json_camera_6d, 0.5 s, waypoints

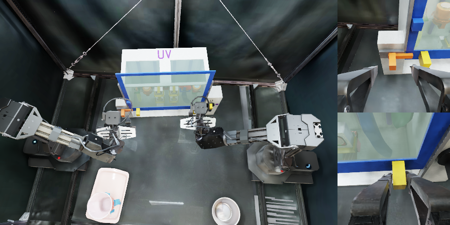R 120 -6 961, -3 -55 84, 100 -3 2, 16. L -210 26 893, -2 -57 82, 100 -1 1, 49. Camera 1000, 1 -39 -92
{"right": {"position": [0.120, -0.006, 0.961], "rotation": [-0.014, -0.837, -0.548, 0.999, -0.028, 0.018], "gripper": 0.016}, "left": {"position": [-0.210, 0.026, 0.893], "rotation": [0.002, -0.821, -0.571, 1.000, -0.007, 0.015], "gripper": 0.049}}

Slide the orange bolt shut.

{"right": {"position": [0.118, 0.030, 1.026], "rotation": [-0.024, -0.850, -0.526, 0.999, -0.044, 0.025], "gripper": 0.000}, "left": {"position": [-0.232, 0.030, 0.913], "rotation": [0.006, -0.845, -0.535, 1.000, -0.011, 0.028], "gripper": 0.050}}
